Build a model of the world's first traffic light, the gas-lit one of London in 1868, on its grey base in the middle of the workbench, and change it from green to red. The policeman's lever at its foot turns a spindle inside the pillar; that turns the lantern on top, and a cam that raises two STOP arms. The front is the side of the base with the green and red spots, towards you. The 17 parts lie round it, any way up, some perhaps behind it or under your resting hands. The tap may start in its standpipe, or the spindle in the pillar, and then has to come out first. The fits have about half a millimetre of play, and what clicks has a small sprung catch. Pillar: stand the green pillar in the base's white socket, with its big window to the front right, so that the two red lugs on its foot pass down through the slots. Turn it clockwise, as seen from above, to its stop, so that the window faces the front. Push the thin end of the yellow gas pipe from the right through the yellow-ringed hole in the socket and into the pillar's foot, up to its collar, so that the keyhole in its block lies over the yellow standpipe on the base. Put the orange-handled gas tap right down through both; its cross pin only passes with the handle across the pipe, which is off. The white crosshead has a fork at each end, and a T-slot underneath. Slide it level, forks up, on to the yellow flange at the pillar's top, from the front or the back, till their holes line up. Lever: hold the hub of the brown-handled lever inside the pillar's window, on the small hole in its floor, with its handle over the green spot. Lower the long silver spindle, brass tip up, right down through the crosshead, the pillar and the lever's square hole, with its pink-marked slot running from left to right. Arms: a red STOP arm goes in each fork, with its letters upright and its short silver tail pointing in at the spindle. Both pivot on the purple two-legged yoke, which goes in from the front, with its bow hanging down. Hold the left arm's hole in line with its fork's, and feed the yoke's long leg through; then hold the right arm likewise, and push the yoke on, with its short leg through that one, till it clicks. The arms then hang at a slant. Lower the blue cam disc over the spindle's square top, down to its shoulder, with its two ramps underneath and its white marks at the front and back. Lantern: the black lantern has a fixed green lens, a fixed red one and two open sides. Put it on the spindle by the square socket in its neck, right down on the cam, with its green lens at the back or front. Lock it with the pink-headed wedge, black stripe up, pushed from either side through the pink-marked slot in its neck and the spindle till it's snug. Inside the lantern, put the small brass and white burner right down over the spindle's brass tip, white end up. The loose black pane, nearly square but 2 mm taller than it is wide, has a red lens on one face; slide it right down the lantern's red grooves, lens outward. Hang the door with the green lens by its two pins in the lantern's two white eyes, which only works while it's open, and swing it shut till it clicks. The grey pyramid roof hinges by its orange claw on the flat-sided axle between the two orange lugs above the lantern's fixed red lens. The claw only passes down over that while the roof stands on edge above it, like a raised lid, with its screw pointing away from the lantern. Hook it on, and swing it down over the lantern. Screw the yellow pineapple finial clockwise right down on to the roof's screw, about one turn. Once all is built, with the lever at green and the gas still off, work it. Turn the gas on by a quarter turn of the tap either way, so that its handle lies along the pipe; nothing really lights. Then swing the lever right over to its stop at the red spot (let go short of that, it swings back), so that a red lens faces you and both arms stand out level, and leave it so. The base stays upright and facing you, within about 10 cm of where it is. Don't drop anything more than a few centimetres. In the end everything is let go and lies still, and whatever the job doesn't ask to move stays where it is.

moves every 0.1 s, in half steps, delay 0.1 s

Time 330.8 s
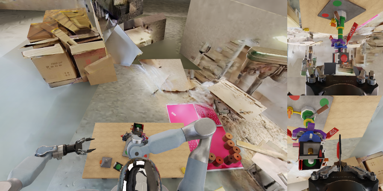C547 R477730375475570567403478488004e582657344 L422743359591523534466498594074e364670263

R549466540502518486497e492424465
R550466544504516485497
R554476546502516488497
R557484547500518488497e497448468 Le498514488
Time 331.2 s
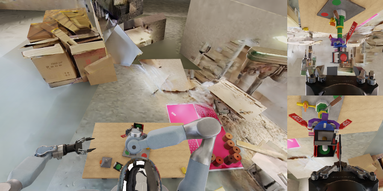C547 R487724382490571569401487499004e581646339 L422742360591523534465497594074e363671262

R556490545500518488497e490438463 Le498516488
R548486547504514489497
R543498537500510490497
R535502529499508492497e488470480
